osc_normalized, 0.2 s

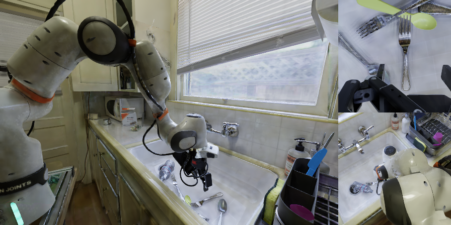R 626 -93 114, 16 1 -99, 9 100 2, 78. Camera 240 -533 566, 44 88 -18, 90 -44 0

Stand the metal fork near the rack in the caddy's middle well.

[0.003, 0.017, -0.057, 0.002, -0.005, 0.033, -0.86]
